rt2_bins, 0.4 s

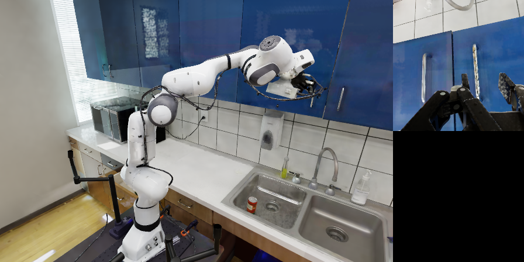R 550 -478 889, 77 -29 -57, 37 93 2, 43. Camera -500 -636 1080, 75 54 -37, 58 -81 0

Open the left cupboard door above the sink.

0 128 129 128 127 128 128 127
